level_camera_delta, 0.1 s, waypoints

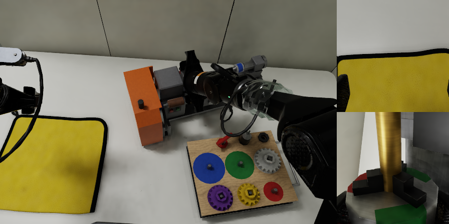R 51 598 460, -27 73 63, 17 68 -71, 65. L -334 479 321, 4 82 57, 100 1 -9, 80. Camera 708, 0 86 51, 100 0 0

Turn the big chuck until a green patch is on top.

R502500500471496491496 L500500499500500501499
